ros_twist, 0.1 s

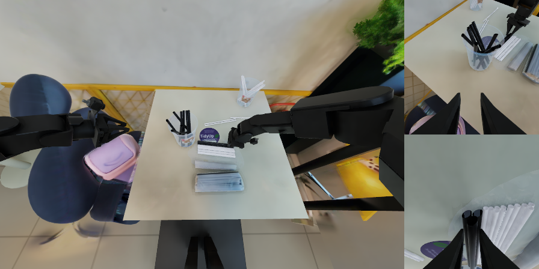R 523 -141 24, 3 25 -97, -99 11 0, 19. L 467 292 264, 47 -62 -63, -79 -61 0, 25. Base. Camera 219 25 654, 50 -2 -87, 0 -100 3

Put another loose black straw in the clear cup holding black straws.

right_twist: {linear: {x: 0.000, y: 0.000, z: 0.000}, angular: {x: 0.00, y: 0.00, z: 0.00}}
right_gripper: {position: 0.017}
left_twist: {linear: {x: 0.000, y: 0.000, z: 0.000}, angular: {x: 0.00, y: 0.00, z: 0.00}}
left_gripper: {position: 0.026}
cmd_vel: {linear: {x: 0.000, y: 0.000}, angular: {z: 0.00}}
